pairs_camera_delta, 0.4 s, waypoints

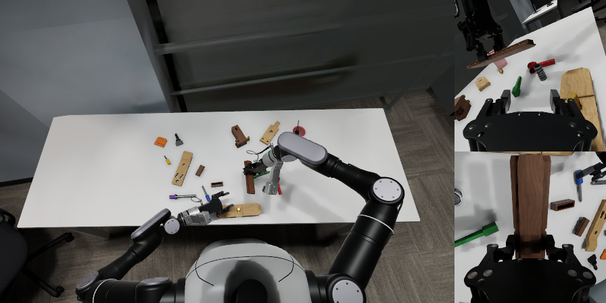R 100 91 1093, -44 41 80, -90 -15 -42, 37. L 5 207 1088, 89 -32 31, 33 94 4, 48. Camera 1159, -2 -43 -90

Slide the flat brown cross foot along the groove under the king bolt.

R: position x=+9 y=-29 z=-30 rotation rx=-1.5 ry=-23.8 rz=+11.9 grip=-37 | L: position x=-24 y=-82 z=+4 rotation rx=+25.3 ry=-4.1 rz=+6.3 grip=+1
